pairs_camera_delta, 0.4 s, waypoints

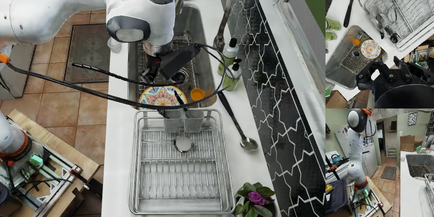R -20 -101 895, -3 49 87, -69 62 -37, 46. Camera 965, 0 -51 -86

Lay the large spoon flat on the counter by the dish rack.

position x=+40 y=+9 z=-19 rotation rx=-0.1 ry=-5.1 rz=-8.9 grip=-1
